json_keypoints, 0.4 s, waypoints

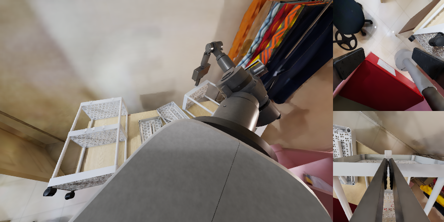R 318 -875 225, 8 -3 -100, -16 -99 1, 3. L 489 419 279, 5 -1 -100, 1 -100 1, 94. Base. Head -53 52. Camera 36 -49 843, 39 -51 -77, -80 -60 0
{"right": {"points": [308.6, -871.8, 344.7, 320.0, -863.8, 224.9, 316.2, -886.3, 225.2]}, "left": {"points": [483.0, 420.6, 399.4, 489.1, 362.4, 280.2, 488.1, 476.1, 278.8]}, "base": [0.0, 0.0, 0.000], "head": [-0.930, 0.900]}

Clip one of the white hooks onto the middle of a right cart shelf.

{"right": {"points": [305.2, -871.5, 344.2, 316.3, -864.9, 224.5, 313.0, -884.6, 224.8]}, "left": {"points": [483.0, 420.6, 399.4, 489.1, 362.3, 280.2, 488.2, 476.0, 278.8]}}
